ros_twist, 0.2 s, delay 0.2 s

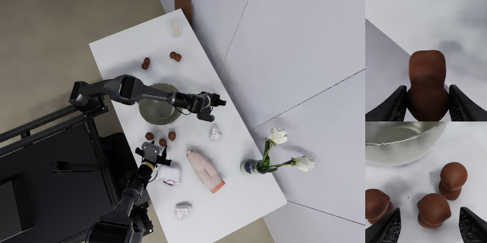R 223 -33 78, 54 54 -65, 71 -70 0, 56. L 548 70 93, 62 19 -76, -64 68 -35, 39. Camera 279 -163 953, 10 21 -97, 91 -41 0

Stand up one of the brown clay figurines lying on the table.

right_twist: {linear: {x: 0.000, y: 0.000, z: 0.000}, angular: {x: 0.00, y: 0.00, z: 0.00}}
right_gripper: {position: 0.057}
left_twist: {linear: {x: -0.011, y: -0.019, z: -0.011}, angular: {x: 0.57, y: -0.03, z: -0.33}}
left_gripper: {position: 0.000}
